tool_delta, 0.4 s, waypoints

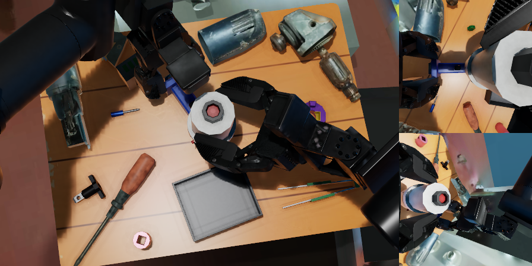R 11 865 199, -79 50 35, 41 0 91, 65. L -42 974 286, 15 97 -20, -81 1 -58, 44. Camera 1016, 0 98 19, 100 0 0

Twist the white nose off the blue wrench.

R502501499500500500487 L498501501500500500486
